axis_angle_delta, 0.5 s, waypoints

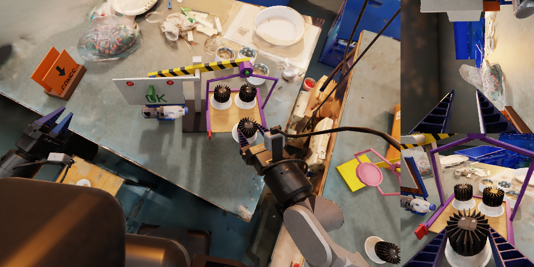R 384 -287 207, 85 44 -29, 45 -89 -2, 58. L 367 273 219, 91 -42 -1, -1 0 -100, 36. Camera 146 -165 762, 35 4 -94, 11 -99 0

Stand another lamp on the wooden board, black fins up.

right position: 0.9 5.1 -0.6; rotation: 0.00 0.38 0.93 10.0; gripper: 4.4
left position: 0.0 0.0 0.0; rotation: -0.25 0.06 0.97 0.1; gripper: 3.6
